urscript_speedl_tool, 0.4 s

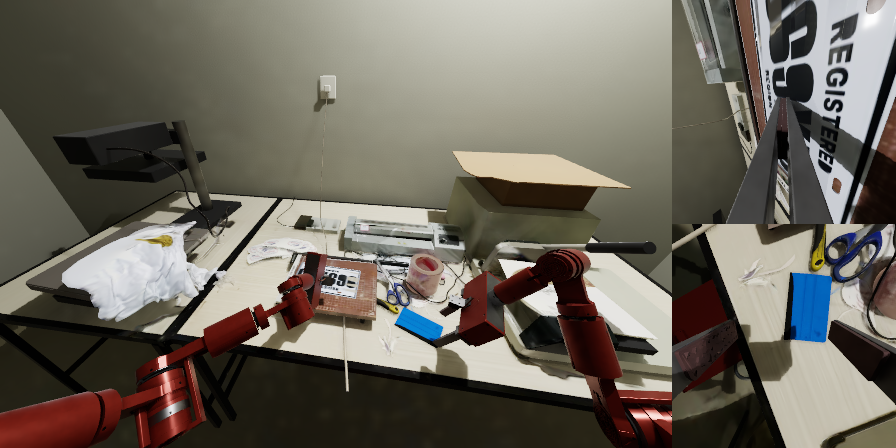R 283 558 373, -38 90 21, 50 0 87, 94. L -41 595 595, 23 64 73, -19 77 -61, 0. Base. Camera 659, 0 53 85, 100 0 0

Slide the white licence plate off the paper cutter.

speedl(in_tool([0.000, 0.000, 0.000, 0.00, 0.00, 0.00]), a=5) # right
rq_move(0) # right
speedl(in_tool([0.008, 0.032, -0.040, 0.00, 0.00, 0.00]), a=5) # left
rq_move(255) # left
set_base([0.000, 0.000, 0.000])
